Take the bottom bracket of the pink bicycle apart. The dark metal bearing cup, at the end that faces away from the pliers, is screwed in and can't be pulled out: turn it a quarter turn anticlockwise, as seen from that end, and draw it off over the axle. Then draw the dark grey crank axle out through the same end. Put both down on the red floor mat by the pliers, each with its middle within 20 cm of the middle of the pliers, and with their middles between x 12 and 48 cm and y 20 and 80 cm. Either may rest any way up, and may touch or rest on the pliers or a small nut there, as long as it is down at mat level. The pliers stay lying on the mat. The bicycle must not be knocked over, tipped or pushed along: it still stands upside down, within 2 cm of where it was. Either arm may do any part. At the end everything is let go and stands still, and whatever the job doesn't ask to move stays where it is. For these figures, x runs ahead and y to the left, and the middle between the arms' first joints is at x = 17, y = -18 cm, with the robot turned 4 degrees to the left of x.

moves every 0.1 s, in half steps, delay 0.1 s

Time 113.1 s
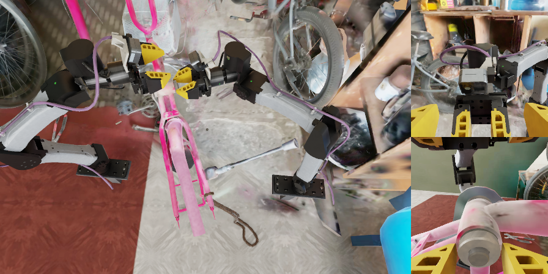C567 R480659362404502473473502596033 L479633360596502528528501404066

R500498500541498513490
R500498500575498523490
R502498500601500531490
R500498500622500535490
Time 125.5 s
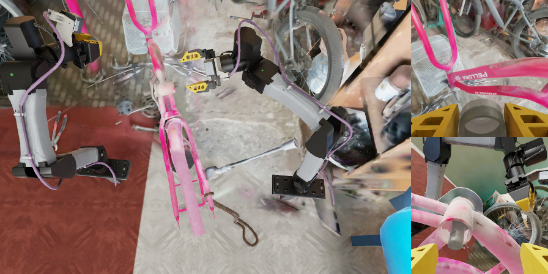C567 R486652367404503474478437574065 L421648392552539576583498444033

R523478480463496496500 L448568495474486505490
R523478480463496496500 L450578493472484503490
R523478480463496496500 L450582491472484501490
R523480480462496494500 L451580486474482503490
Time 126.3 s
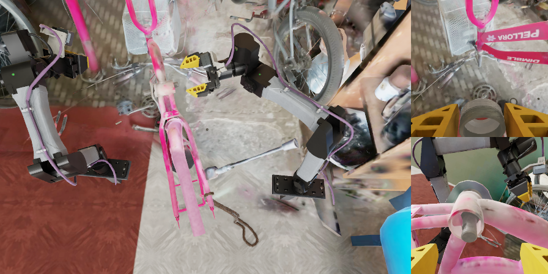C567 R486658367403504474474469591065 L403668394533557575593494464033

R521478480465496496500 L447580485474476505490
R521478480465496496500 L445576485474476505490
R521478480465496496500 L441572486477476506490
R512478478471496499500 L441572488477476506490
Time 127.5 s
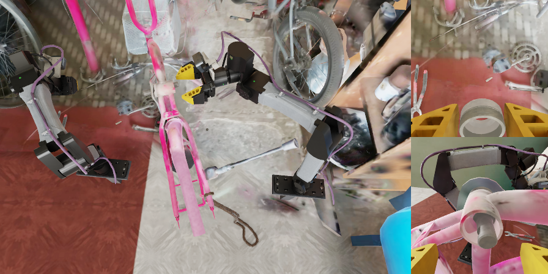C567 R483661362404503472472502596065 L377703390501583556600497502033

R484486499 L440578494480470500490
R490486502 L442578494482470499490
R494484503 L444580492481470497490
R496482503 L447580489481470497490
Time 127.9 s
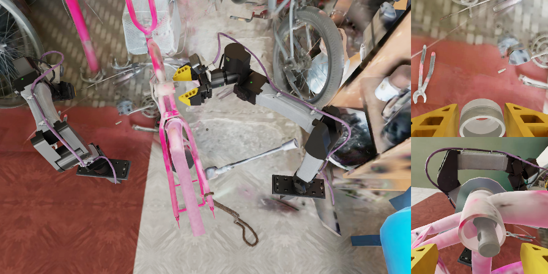C567 R481661361404503472472502596065 L369716389494588547599499514033

R496482501 L447582489481472495490
R498482500 L449582487481472495490
R498484500 L452584484481472493490
R500490500 L456586481483472493490
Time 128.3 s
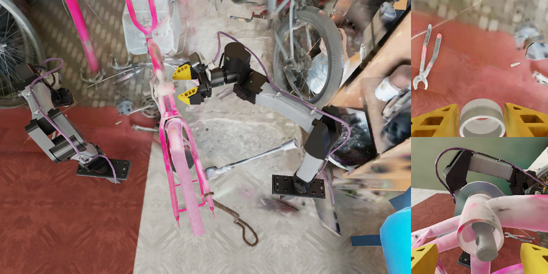C567 R480660362404502472472502596065 L361728388490593537597500525033

R500494500 L460586481483472493490
L462588478482472491490
L464588480482472491490
L466590478482474489490
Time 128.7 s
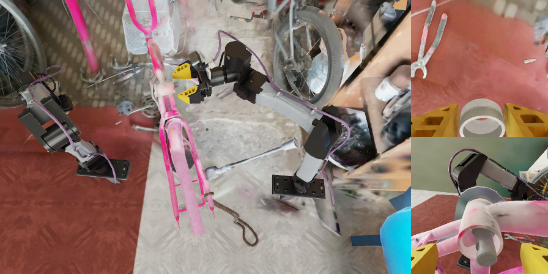C567 R480659362404501472472502596065 L355743385490596526593500537033

L469590475482474489490
L469592473481474487490
L472590470481474487490
L474592470481474487490
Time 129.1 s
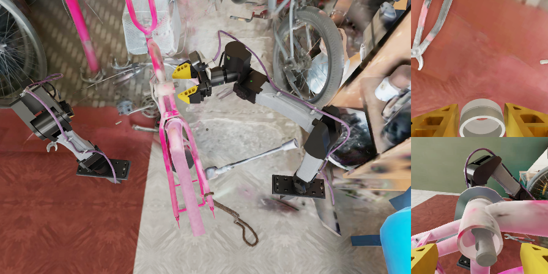C567 R480659362404501472472502596065 L351755384492598518589499545033

L476592470479474487490
L478592467479474487490
L478592469481474487490
L475588474484476489490
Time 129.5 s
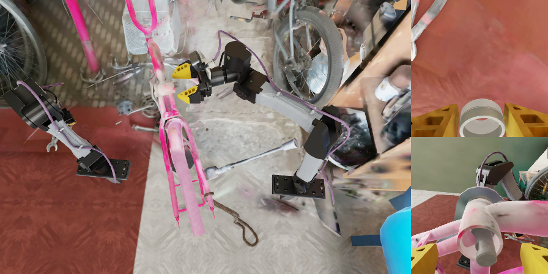C567 R480659362404501472472502596065 L347772379498600507584498555033

L472584481486478492490
L476586488489482494490
L482588489491484495490
L488584490491486495490
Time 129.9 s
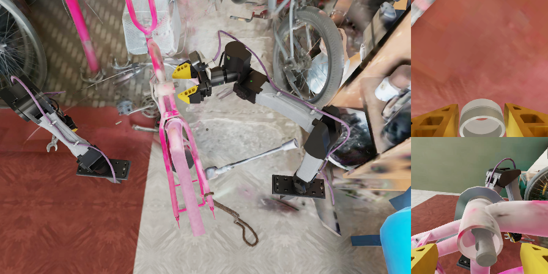C567 R480659362404501472472502596065 L343785378500600503580498560033

L492562489493488495490
L492552491495490497490
L495546493496490499490
L498548490495492497490
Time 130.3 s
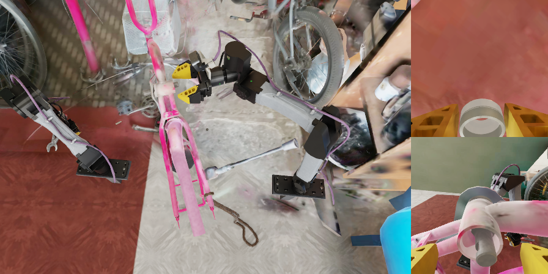C567 R480659362404501472472502596065 L342793378500600502579499561033

L504546487493492495490
L504540487493492495490
L504534487493492495490
L504530487493494495490
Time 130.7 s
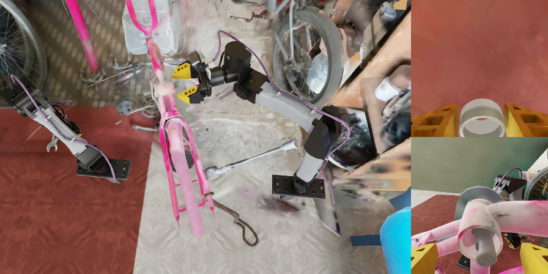C567 R480659362404501472472502596065 L342798378499600503579499562033

L507530484493494493490
L507532484493494493490
L509532484492494491490
L511526484492494491490
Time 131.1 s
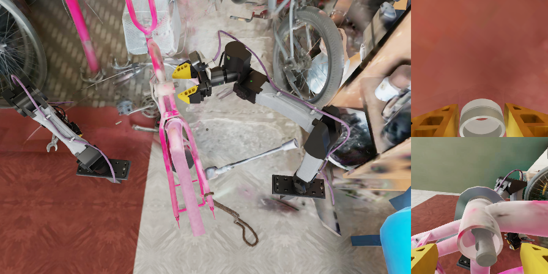C567 R480659362404501472472502596065 L341801379498600503578500562033

L511518482492494491490
L511514482492494491490
L511514482492494491490
L513514481492494491490
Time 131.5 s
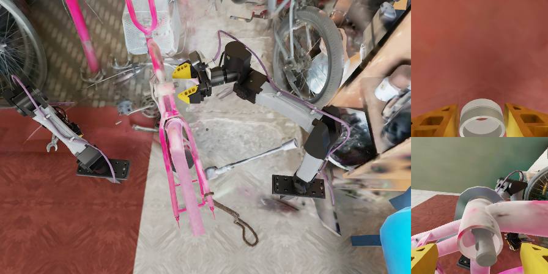C567 R480659362404501472472502596065 L341802379498600503578500562033

L513514481492494491490
L513512481492494491490
L513508483493496493490
L512502488493496493490
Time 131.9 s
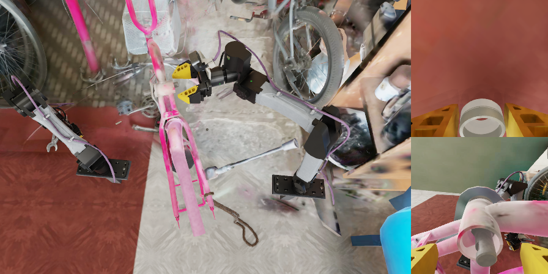C567 R480659362404501472472502596065 L341804378499600502578499563033

L512500490495498495490
L509500492
L507502493
L505502495
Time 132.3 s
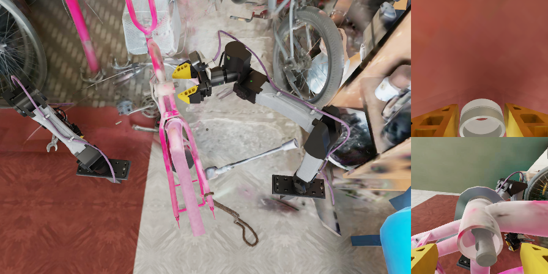C567 R480659362404501472472502596065 L342804377501600501577499564033

L504500497
L504500497
hold
R500500500500500500460 L502500498500500500532
R500500500500500500460 L502500498500500500532
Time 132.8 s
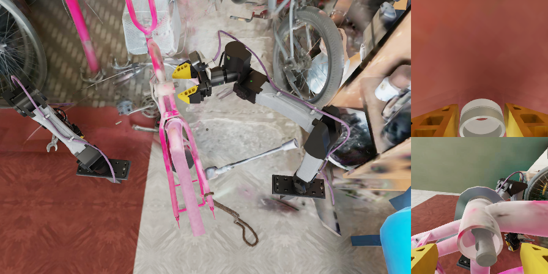C567 R480659362404501472472502596056 L342804377501600500577499564035

R500500500500500500460 L502500498500500500527
R500500500500500500474
R500500500500500500485
R500500500500500500485
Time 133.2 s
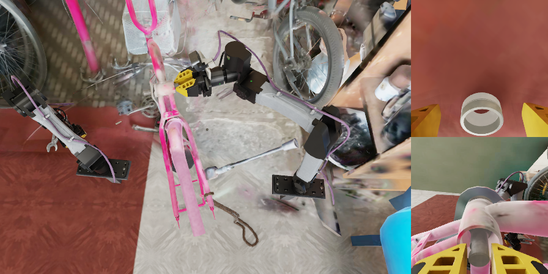C567 R480659362404501472472502596016 L342804377501600500577499564063

R500500500500500500485
R500500500
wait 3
R504500499 L498470502
R508498501 L498440502
R512496500 L499414504
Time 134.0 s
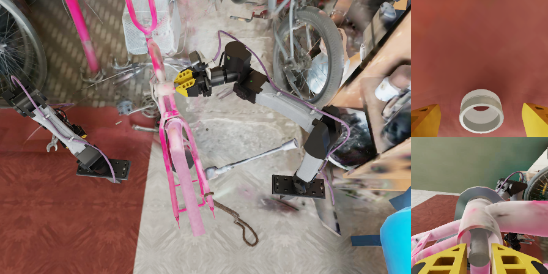C567 R480659362404501472472502596016 L343804376503600499577499564063

R514494501 L492392512
R518494501 L492388514505502503500
R522492498 L505396505
R526490497 L517400503504502497500
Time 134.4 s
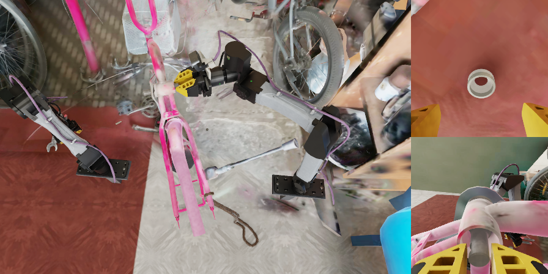C567 R480659362404501472472502596016 L341788377500600502577499564063

R530490497 L525400506508504499500
R532488496 L528402509510504498500
R540488499 L531402517514504500500
R549488501 L535402524516506499500
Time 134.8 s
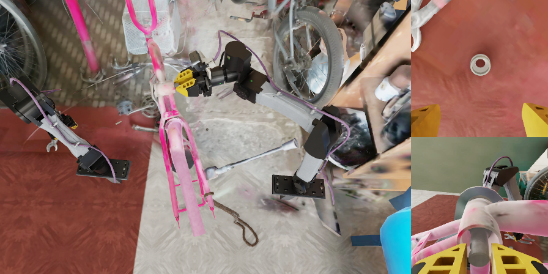C567 R481659362404501472472502596016 L342774377497600504577500564063

R553488501 L541406527520508497500
R555488502 L546404530522508496500
R555488502 L546404530524508496500
R555488502 L548406530521508494500
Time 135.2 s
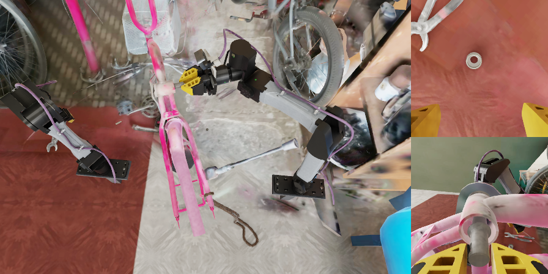C567 R485659363404502472472502596016 L345762379494599510578498563063

R555488502 L548404530523508494500
R555488502 L546402532524508496500
R555488500 L539396538526506497500
R559488498 L536390542528506499500
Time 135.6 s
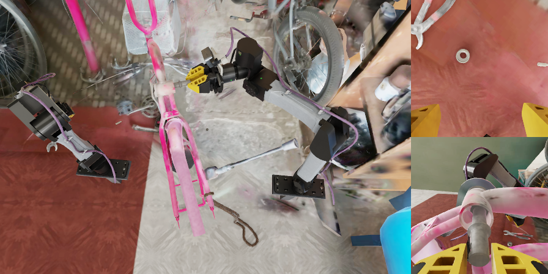C567 R489659366404502472473503596016 L351751380495599517579494560063

R563486499 L534386545528506499500
R565484499 L536388540528508499500
R569482500 L541388539530508497500
R569482500 L545386537530506497500
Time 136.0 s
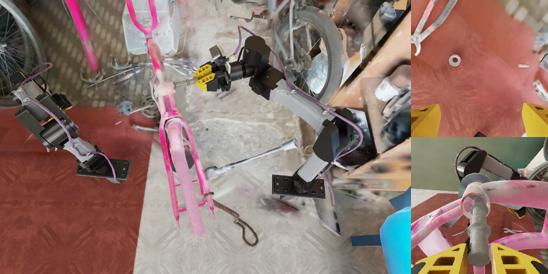C567 R496660369404502473473504596016 L354736383494596526581489558063

R568480494 L547388536530506497500
R570478494505498503490 L549386536532506494500
R570480494 L553386533532504494500
R568482492505496503490 L554388531531504492500
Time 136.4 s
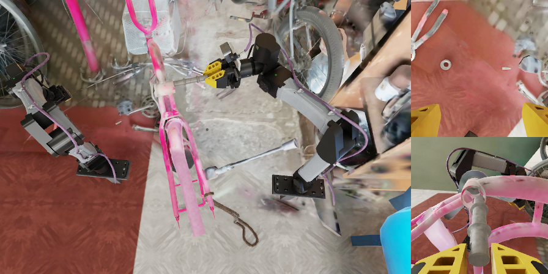C567 R503660371404502474474504596016 L359724386495594534581484557063

R563472487505498503490 L558386528533504492500
R556460484505502503490 L560386528533504490500
R552452483505504503490 L559388526532504488500
R544428482505512503490 L572376526536504486500
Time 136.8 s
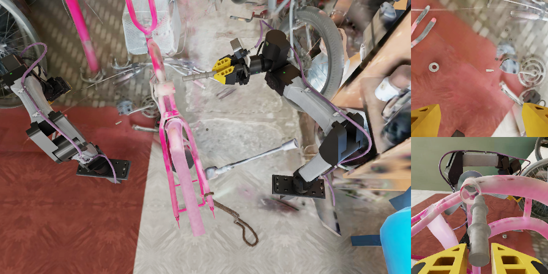C567 R509658374403501476476504597016 L365712388497591542580477555063

R534406484505520503490 L581366524540502483500
R518390489505530503490 L593356522541502481500
R505384493505542503490 L598352517543500478500
R493408495502544502490 L594366514540498475500
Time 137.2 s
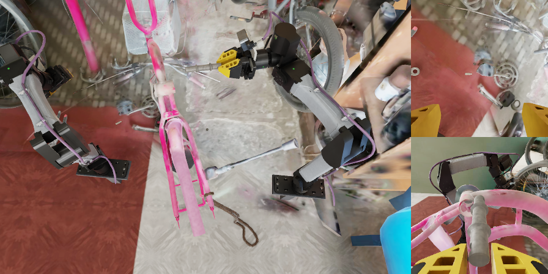C567 R511648374401501484484503599016 L374696391501584554578466552063

R481432495500544500490 L589382509538498473500
R480452500498542500490 L580394506534498476500
R483456505500542500490 L578394506534500476500
R487452508502542502490 L578388506535500478500
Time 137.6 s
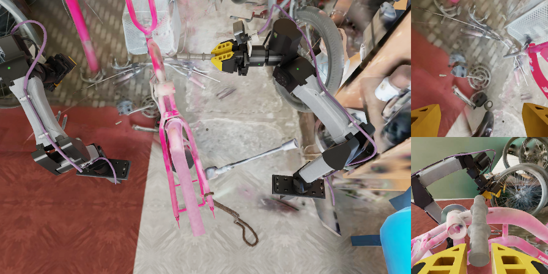C567 R505640374400503503504504600016 L385681392508576564571451550063

R489448508505540503490 L576388505535500478500
R488450510505538505490 L576386503537500479500
R486456515505536505490 L573388501537498479500
R485462517505534503490 L569388500537496479500
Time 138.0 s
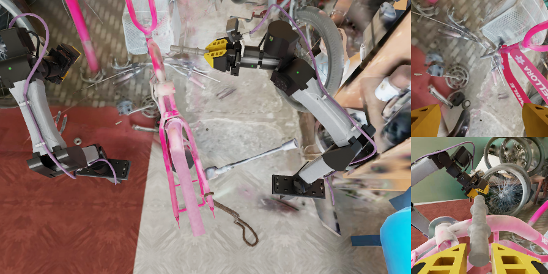C567 R501635374402504517517502599016 L395671393514569571566441545063

R483466521503534504490 L561384501537494481500
R485466521503532504490 L556378504540490483500
R489466518505530505490 L552378505542490482500
R491462516505530505490 L550376507544488482500
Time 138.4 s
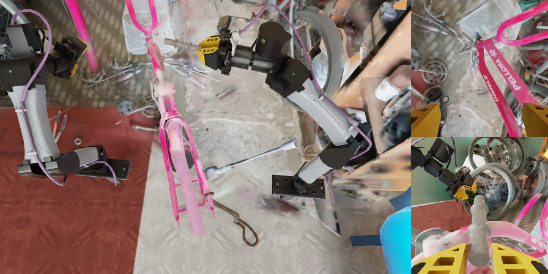C567 R496633375405506531531502595016 L407660392521561576560430540063

R492458514505528507490 L546372510543486480500
R492456512505526507490 L546370510545486480500
R494458511505526507490 L549370512545486478500
R496460511505524507490 L550378509542486474500
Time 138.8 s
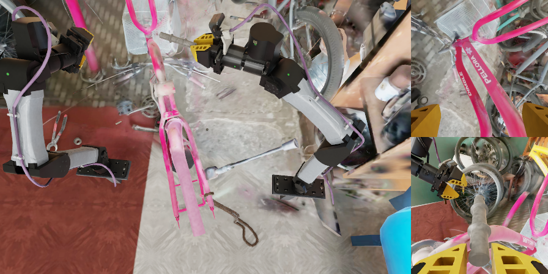C567 R493631376409506541541501591016 L417649391524552582554423533063

R498462511505522507490 L550378507542486472500
R504466509506518509490 L551382503541486468500
R507468507506512509490 L557388500541488466500
R511470504506508509490 L556392496538490463500
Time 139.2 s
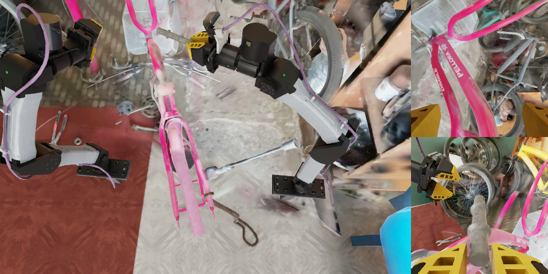C567 R491630377412507547547500588016 L427641390527544586549417526063

R511468502506506509490 L558396494537490459500
R508466499506504511490 L559398488535492455500
R508466499506504511490 L560400483534494453500
R506466497506502511490 L562412483530496452500
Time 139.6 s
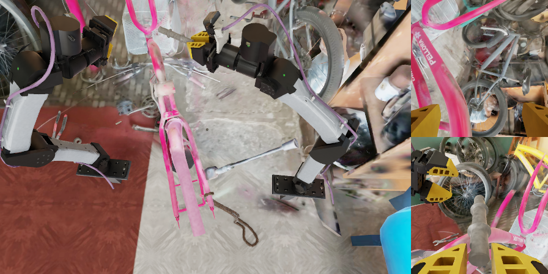C567 R492630378413508549549500587016 L440636388533534588542411519063

R506468497506502511490 L568424482526498453500
R506468497506500511490 L570436482522500453500
R506476497505500507490 L573438479520502452505
R504484497 L573438477518504450505
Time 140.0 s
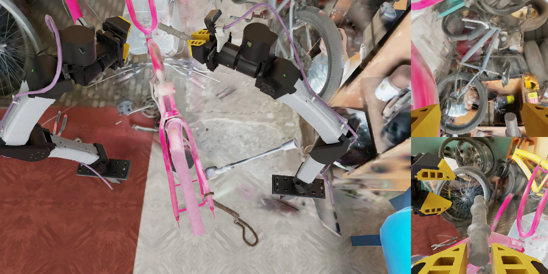C567 R492628378413504550550500587016 L453632385540523589531405511064

R503490495 L573436475518506450500
R504494497 L576438480516506452500
L577440486514504455500
L576442491513504457500
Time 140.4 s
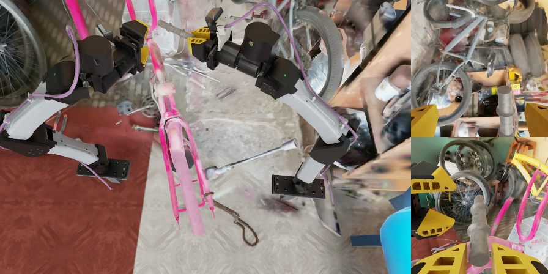C567 R492626378413502550550500587016 L466631381547514587519402505068

L552446493512504463500
L538448499511502468500
L529446503509502472500
L531448503508502474500
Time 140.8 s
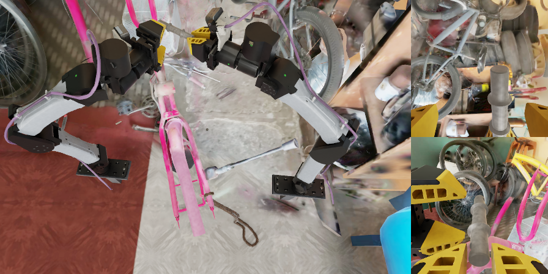C567 R492626378413502550550500587016 L476630382549509587512401503068

L531450503506502477500
L520442500508502476500
L510436498508502474500
L508434497508502474500
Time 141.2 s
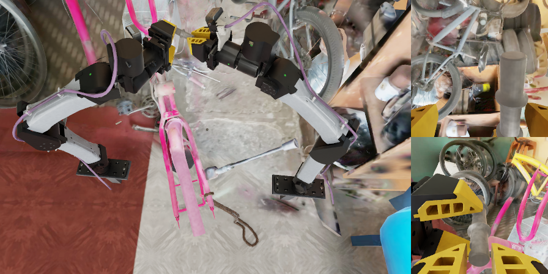C567 R492626378413502550550500587016 L482632384549510587513401503068

L509436496508502474500
L511440496508502476500
L509444496508502476500
L503442493508502476500
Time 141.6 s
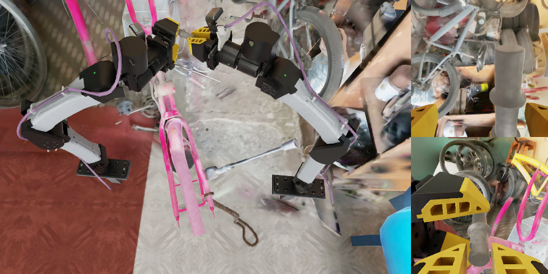C567 R492626378413502550550500587016 L485631385549509587513401503068

L497440492508502476500
L494438491508504476500
L494438491508504476500
L494440491508504476500
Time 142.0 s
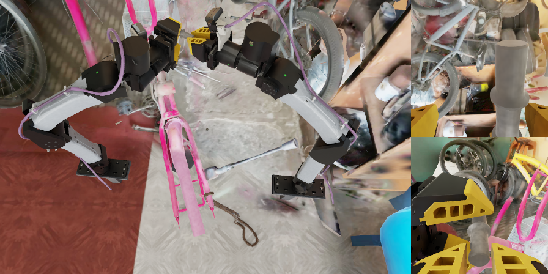C567 R492626378413503550550500587016 L485631385549509587512401503068

L494442491508504476500
L494448491506502479500
L497462492505502485500
L497476494505502491500
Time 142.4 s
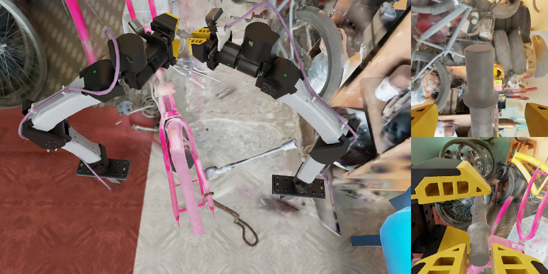C567 R492626378413503550550500587016 L485626384549503587505400501068

L499490496
hold
hold
L498504498
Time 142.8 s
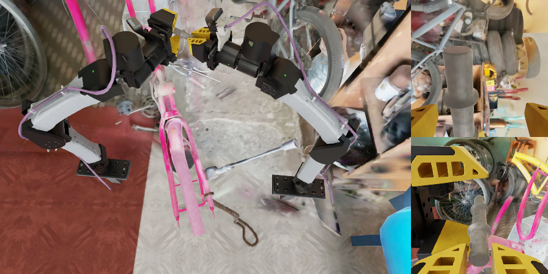C567 R492626378413503550550500587016 L484623384549500587501400500068

L498504498
L498504498
L498504498
L498504498
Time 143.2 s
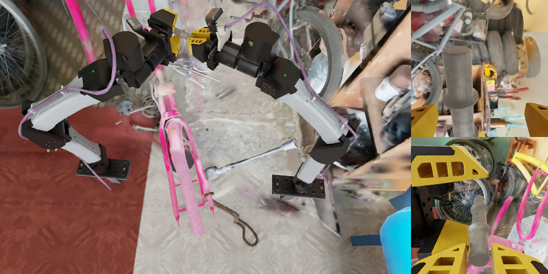C567 R492626378413503550550500587016 L484623384549500587501400499068

L498504498
L500506498
L502506500
L504508499
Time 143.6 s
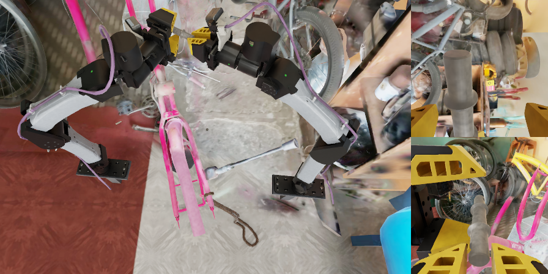C567 R492626378413503550550500587016 L484623384549500587501400499068

L504506499
L504506499
L502504500
L502504502
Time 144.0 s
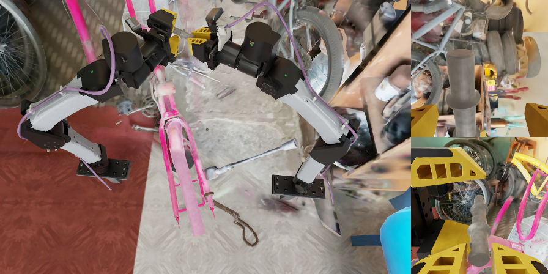C567 R492626378413503550550500587016 L484623384549500587501400499068

L500510500498500500477
L500516500498500500477
L498518500498500500487
L496506499500500498460
